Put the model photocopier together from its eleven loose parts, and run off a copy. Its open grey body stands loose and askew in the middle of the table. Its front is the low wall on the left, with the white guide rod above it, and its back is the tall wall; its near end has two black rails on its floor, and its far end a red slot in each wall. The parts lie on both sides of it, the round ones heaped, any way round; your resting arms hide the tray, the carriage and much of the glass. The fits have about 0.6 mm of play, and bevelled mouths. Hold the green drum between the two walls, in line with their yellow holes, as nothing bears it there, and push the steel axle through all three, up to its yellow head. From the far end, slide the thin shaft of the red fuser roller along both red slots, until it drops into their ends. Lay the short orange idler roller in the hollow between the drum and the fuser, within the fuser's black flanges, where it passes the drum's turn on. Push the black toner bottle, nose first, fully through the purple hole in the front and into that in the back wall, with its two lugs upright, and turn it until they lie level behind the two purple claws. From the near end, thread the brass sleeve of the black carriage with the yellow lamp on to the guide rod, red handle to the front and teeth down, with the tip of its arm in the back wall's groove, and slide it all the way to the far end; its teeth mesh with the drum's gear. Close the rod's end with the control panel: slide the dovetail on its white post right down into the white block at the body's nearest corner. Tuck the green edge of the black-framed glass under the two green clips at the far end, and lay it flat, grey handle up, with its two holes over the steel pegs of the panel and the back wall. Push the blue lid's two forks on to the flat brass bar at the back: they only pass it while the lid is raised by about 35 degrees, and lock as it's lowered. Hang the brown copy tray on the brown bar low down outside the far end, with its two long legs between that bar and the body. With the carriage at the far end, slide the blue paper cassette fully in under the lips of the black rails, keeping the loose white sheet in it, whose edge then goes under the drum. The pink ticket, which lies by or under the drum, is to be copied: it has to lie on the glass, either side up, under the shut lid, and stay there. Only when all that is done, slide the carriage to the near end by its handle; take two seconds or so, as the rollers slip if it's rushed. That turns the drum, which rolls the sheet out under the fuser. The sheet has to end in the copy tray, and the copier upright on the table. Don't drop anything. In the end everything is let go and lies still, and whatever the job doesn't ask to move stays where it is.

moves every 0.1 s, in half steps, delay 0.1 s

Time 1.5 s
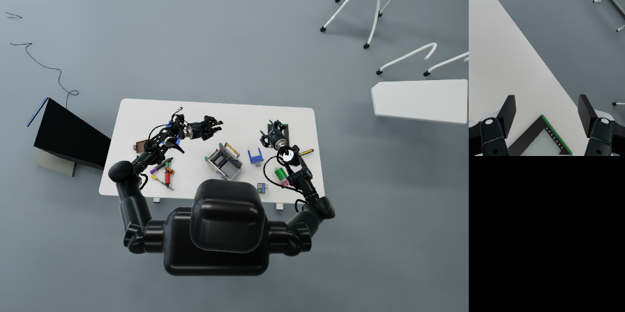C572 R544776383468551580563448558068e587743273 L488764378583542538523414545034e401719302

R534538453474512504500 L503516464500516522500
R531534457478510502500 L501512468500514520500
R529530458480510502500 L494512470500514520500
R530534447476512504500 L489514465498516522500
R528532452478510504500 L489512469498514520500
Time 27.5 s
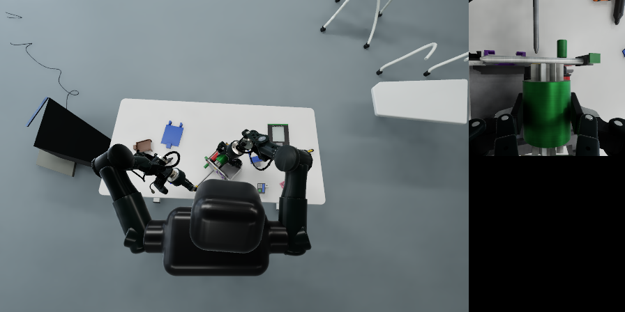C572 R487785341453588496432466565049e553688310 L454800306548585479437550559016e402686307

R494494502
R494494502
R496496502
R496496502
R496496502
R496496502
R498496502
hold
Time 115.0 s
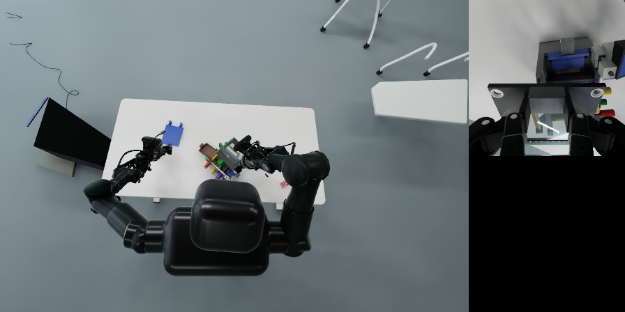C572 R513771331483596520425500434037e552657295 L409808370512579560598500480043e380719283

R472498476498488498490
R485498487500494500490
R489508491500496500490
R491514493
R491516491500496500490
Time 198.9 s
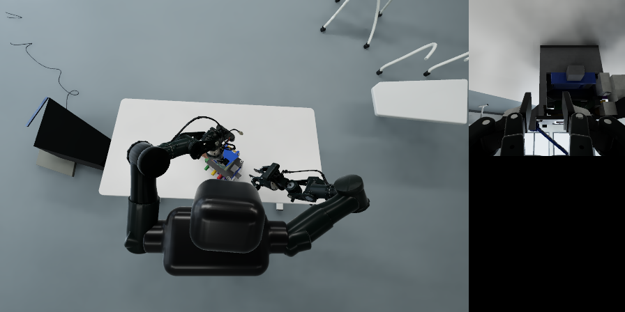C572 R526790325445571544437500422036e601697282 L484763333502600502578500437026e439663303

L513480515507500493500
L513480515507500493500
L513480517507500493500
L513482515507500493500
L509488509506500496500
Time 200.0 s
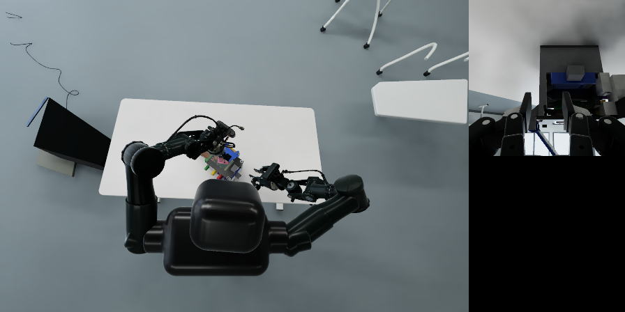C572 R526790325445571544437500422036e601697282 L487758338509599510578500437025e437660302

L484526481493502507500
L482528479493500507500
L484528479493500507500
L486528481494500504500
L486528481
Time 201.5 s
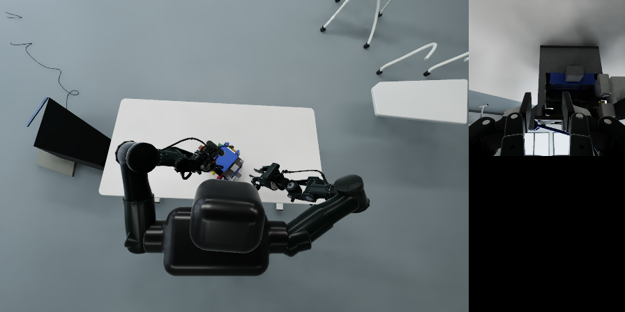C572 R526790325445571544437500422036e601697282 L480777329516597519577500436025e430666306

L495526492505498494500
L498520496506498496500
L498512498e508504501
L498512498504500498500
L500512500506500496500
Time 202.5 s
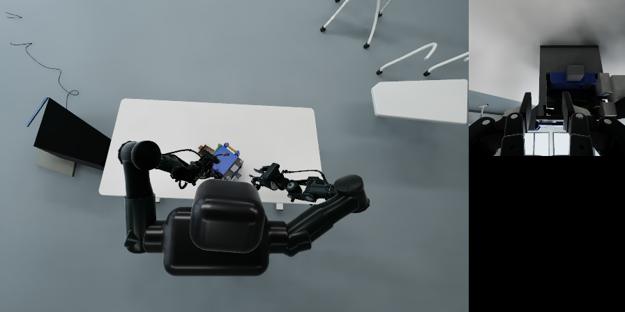C572 R526790325445571544437500422036e601697282 L479785327523594527577500437025e429671309

hold
hold
L500500502500500500514
L500500502500500500512
L498500504502500500508
hold
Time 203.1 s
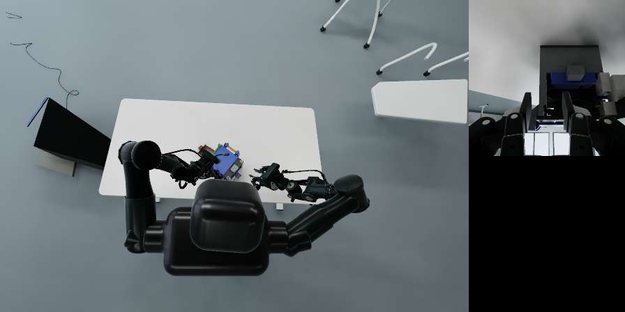C572 R526790325445571544437500422036e601697282 L479785328523593528577500436036e429671309

L498502498
hold
L491476491502502498500
L485452485504506496500
L481456494513514487500
L482474497519520482500
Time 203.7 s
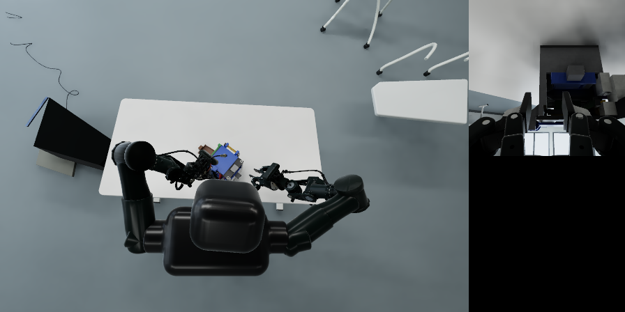C572 R526790325445571544437500422036e601697282 L477780326527592529574500433037e425668307

L479488492516520481500
L483490491516522479500
L485496489516520479500
L487500485516518477500
L490504481514518475491
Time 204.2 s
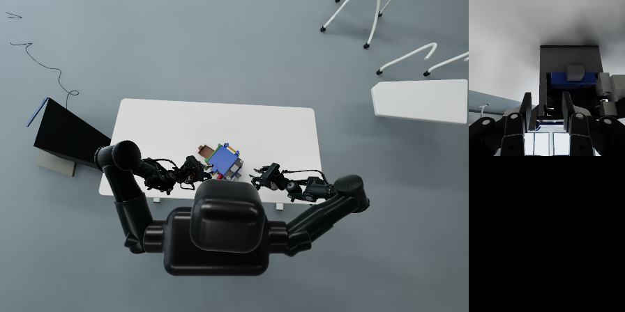C572 R526790325445571544437500422036e601697282 L474776325551578537558500419037e413670305

L492508481512516475492
L495514482512514475495e427574494
L494520480514514473500e419586487
L491528485514510471500
L496536478512510471500
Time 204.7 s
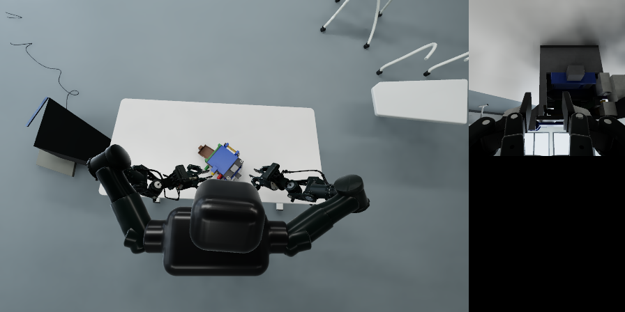C572 R526790325445571544437500422036e601697282 L474778319574557536543500410029e399687304

L506542479511508469500e417626441
L505544486509504469500
L512554499508500473500
L527556508508498473500e482648401
L520536502503498484500e494598426
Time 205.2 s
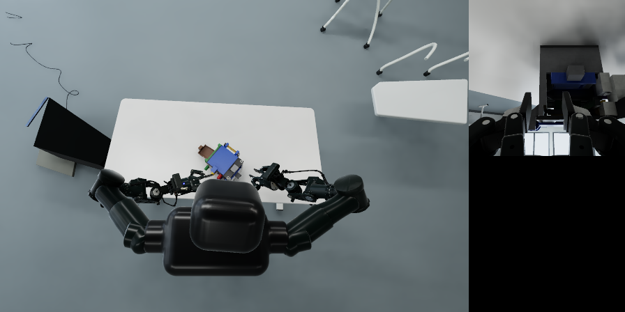C572 R526790325445571544437500422036e601697282 L479787317589530534535501406029e385716291

L512524503498496494500
L523510508
L529506510
L527504510e509528483
L513500511e500524474
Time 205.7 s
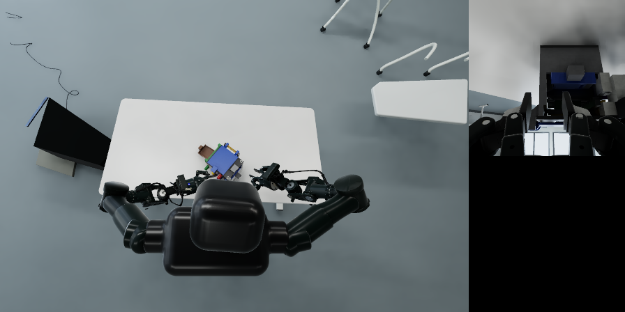C572 R526790325445571544437500422036e601697282 L484792319590525534536500407029e387729283

L497502506
L491502507
L489500509
L487498511e493506483
L487498513e492508479
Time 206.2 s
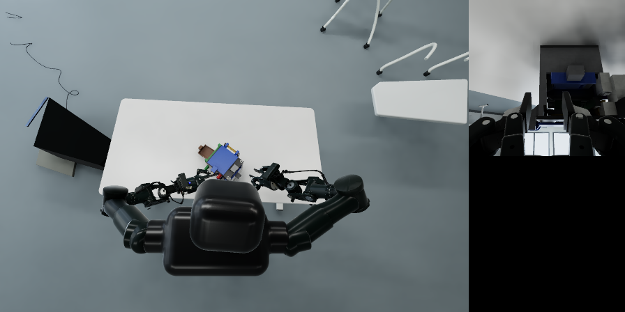C572 R526790325445571544437500422036e601697282 L484792320591525534535499406029e387732281

L483500517
L483500517
L483500517
L485498517e495506486
L485498517e497508482
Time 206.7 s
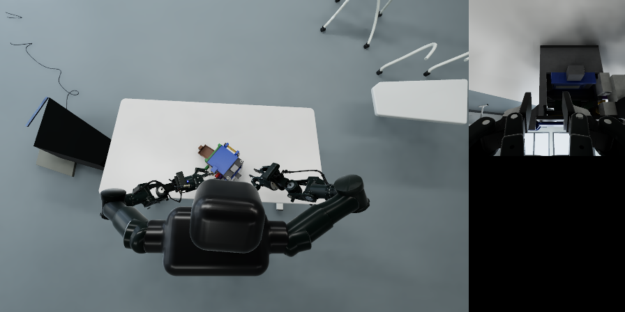C572 R526790325445571544437500422036e601697282 L482792322591525533535499406029e385732278

L483498517
L489498513
L495498508
L498498506
L498498506
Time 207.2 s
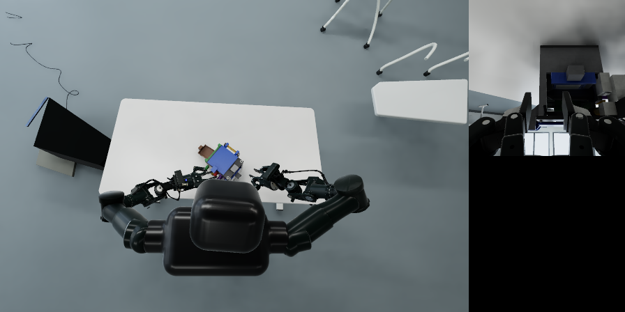C572 R526790325445571544437500422036e601697282 L480792323591525534535499406029e385733276

L498498506
L498498504
L498498504
L498498504
hold
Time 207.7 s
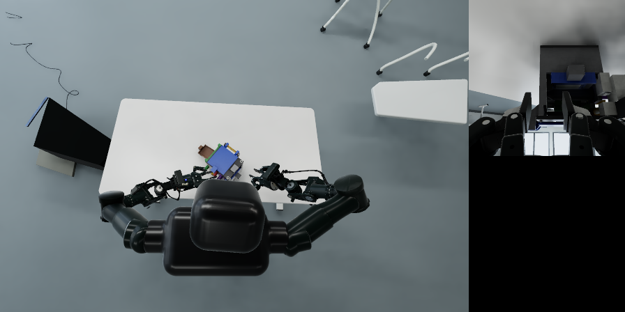C572 R526790325445571544437500422036e601697282 L480792324591525534535499406029e385733276

hold
hold
L496498504
L493500507
L493500509
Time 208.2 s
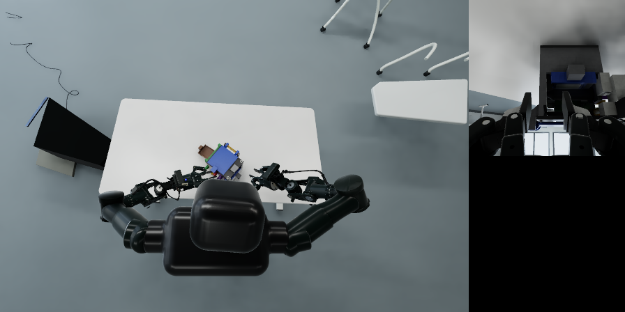C572 R526790325445571544437500422036e601697282 L479792324591525534536500407029e385733276

L493500507
L496498502e499508486
Le499510486
L502502494
L505504490
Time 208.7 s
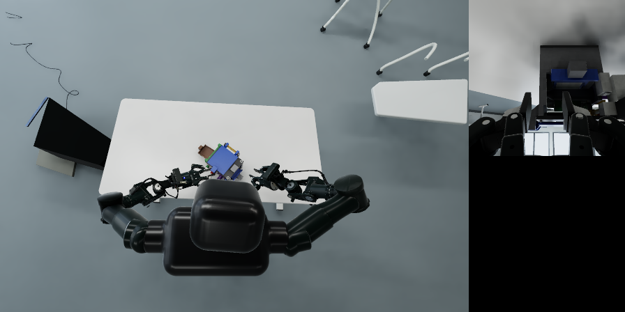C572 R526790325445571544437500422036e601697282 L477791327590525536537501407029e385734274

L505504490
L503502492
L501502492
L502504494
L502502496
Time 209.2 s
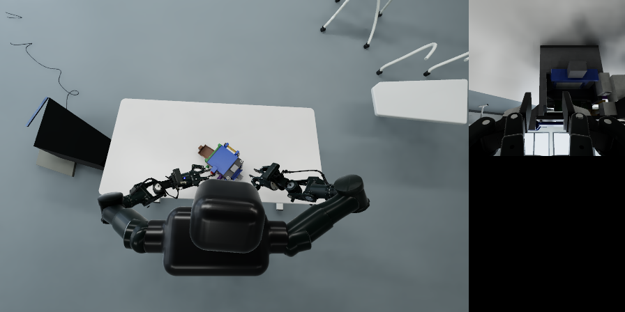C572 R526790325445571544437500422036e601697282 L478792326590525535536500407029e385734274

hold
hold
hold
L494500504
L489500509
L485500513
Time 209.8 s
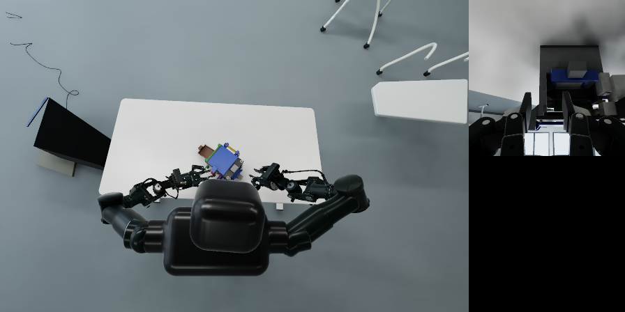C572 R526790325445571544437500422036e601697282 L478792325591525534535499406029e385734274

L485498515
L483498517
L484496519e499504492
L482498522e499506490
L482498520
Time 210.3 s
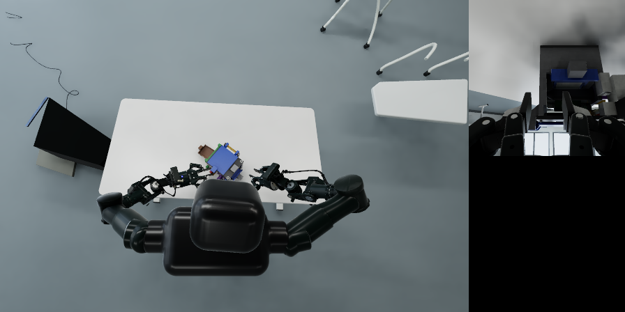C572 R526790325445571544437500422036e601697283 L475792327591525533534499406029e385734274

R491524485500500500470 L484498519
R482550471500500500470 L483498517
R485542469498500500482 L487498515
R485542469 L487496517
R481550469 L486496519
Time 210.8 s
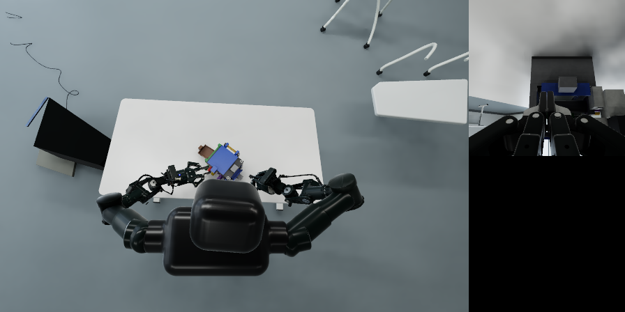C572 R523797321445570545437501422004e599703285 L472792329591525533535499406029e385734274

R483542469 L487496517
R480530482 L487496517
R477530492 L486496519
R474520500 L487496517
R475506510 L493496513
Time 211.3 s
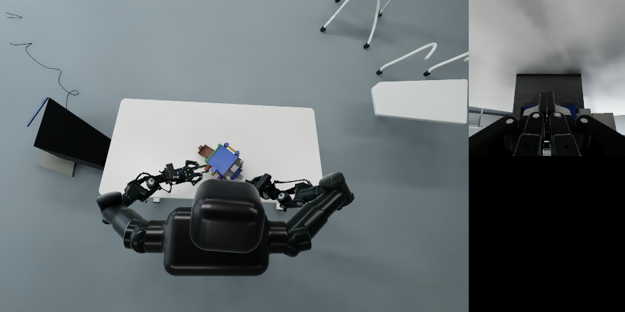C572 R519806317445570545437500422004e595711289 L469792331591525533535499406029e385734274

R481500514 L497496510
R487498511e498508498 L497496508
R489500511e500508496 L497496508
R491502507 L497496508
R489502507 L497496508
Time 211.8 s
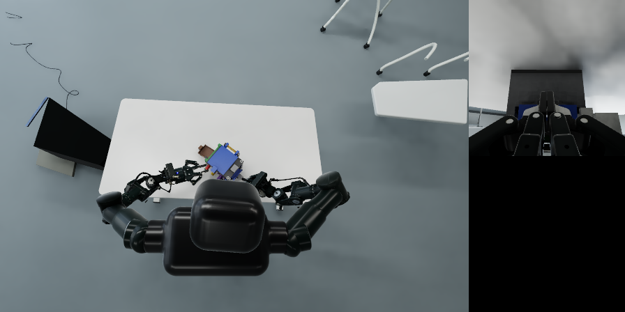C572 R515806320445570545437500422004e593714290 L469792332591525534535499406029e385734274

R489500509 L499498508
R487498511 L498498506
R487498511 L498498506
R491498507 L498498506
R496498502 L498498506
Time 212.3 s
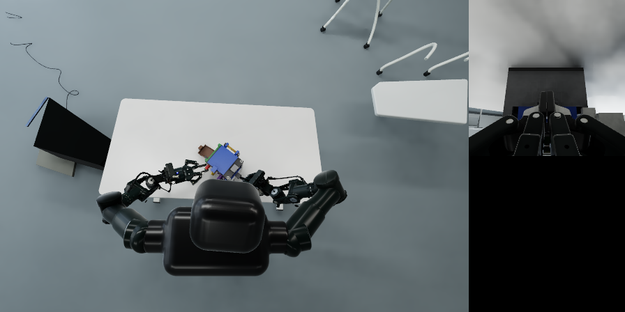C572 R512806322445571545437500422004e592715291 L469792332591525534535499406029e385734275

L498498504
L498498504
L498498506
L498498506
L500498504
L500498504
L500498504
L500498504
L500498504
L500498504
L500498504
R507500493 L502498502
R517500487 L506498500
R525502482 L513500493
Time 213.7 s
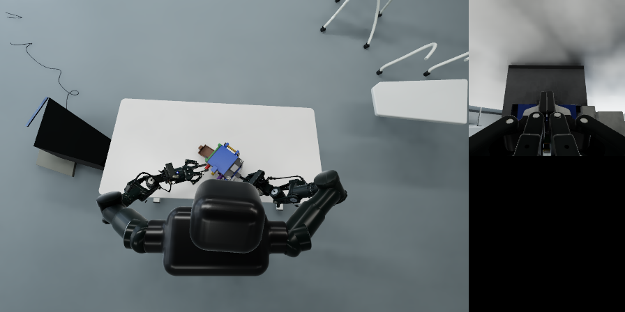C572 R512806322444570545437501422004e592715291 L469792332591525534535500407029e385734274

R526506480 L521500484
R517506485 L526502476
R507506489 L528504470
R503504494 L527506466
R503506494 L529506465
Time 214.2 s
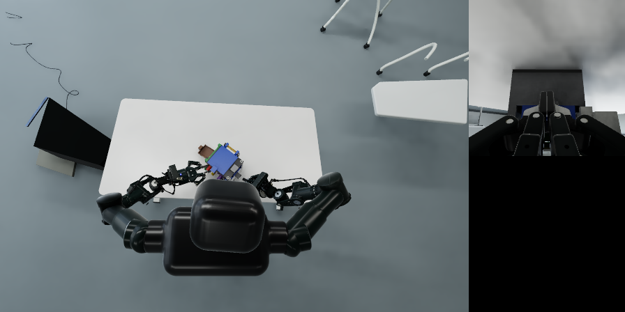C572 R516805319445570545437501422004e594714289 L473791331590524536537501407029e385734274

R504506496 L529506465
R504506496 L531504465
R502504496e507506489 L531506463
R502502498e507506489 L533504463
L531504463
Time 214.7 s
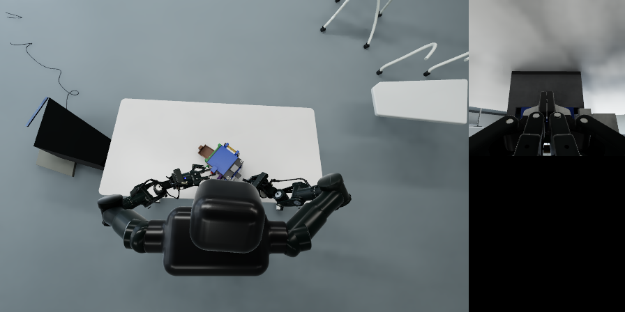C572 R516806319445570545437500422004e595714288 L479791326590525537538501407029e385735272

L527504468
L524504470
L516504477
L516506477
L520506472
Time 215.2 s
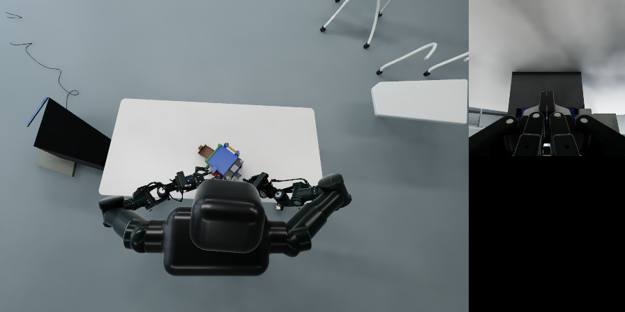C572 R516806319445570545437500422004e595714288 L483791323590525537538501408029e385736271

L522504470
L520504472
L516504477
L514504477
L510504481
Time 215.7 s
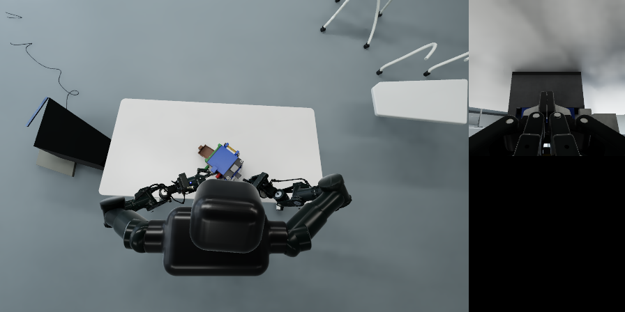C572 R516806319445570545437500422004e595714288 L485791321590525537538501407029e386737271

L509504483
L509504483
L507504485
L503504488
L501502492
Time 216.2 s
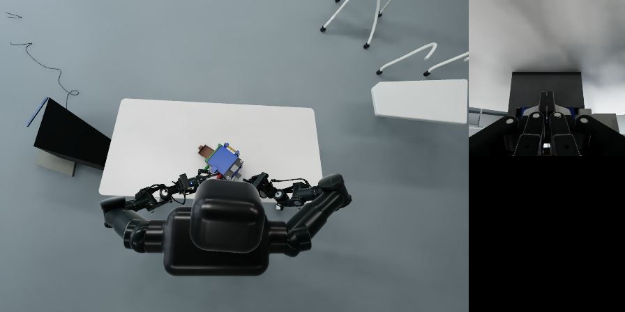C572 R516806319445570545437500422004e595714288 L486792320590525535537500407029e386737271

L500502496
hold
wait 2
L498502500
L496502502
L494500504
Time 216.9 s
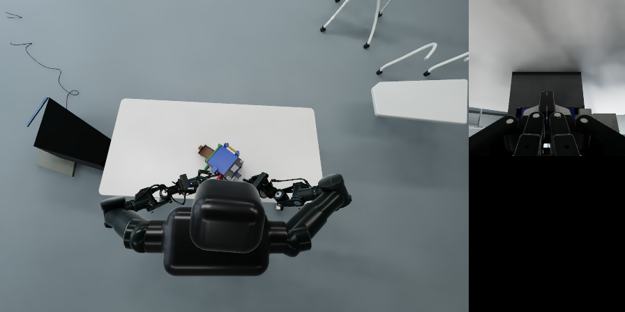C572 R516806319445570545437500422004e595714288 L486792319590525535536500407029e386737271

L493500507
L493498509
L491496513
L491496515
L490496519
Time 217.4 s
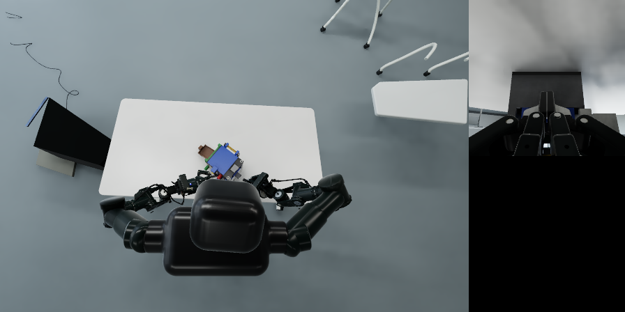C572 R516806319445570545437500422004e595714288 L485792318591525533534499406029e386737271

L490496521
L490494521
L492494519
L494494519504494498500
L495494518502494498500
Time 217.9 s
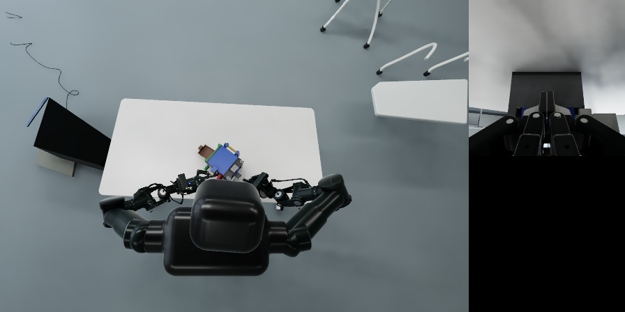C572 R516806319445570545437500422004e595714288 L484793319591525533534499406029e386737271

L497494514e499496508
L497494514
L497494510
L497496510
L497496508
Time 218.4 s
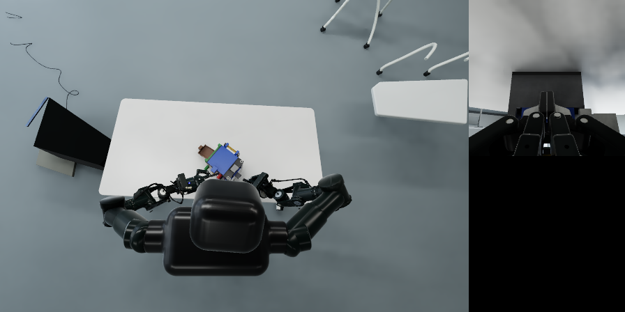C572 R516806319445570545437500422004e595714288 L484792320591525534535499406029e386736272

L499496508
L499498508
L500498504
L500498504
hold
